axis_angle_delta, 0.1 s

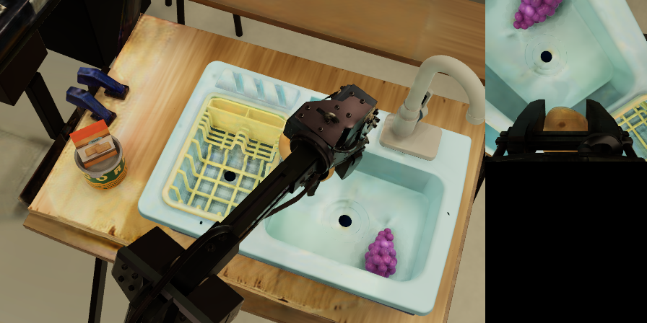R 380 -111 96, -4 7 -100, -80 59 7, 43. Camera 20 -152 798, 43 18 -89, 38 -92 0

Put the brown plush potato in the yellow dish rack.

position: -0.2 4.9 1.1; rotation: -0.10 -0.10 0.99 21.5; gripper: 0.0
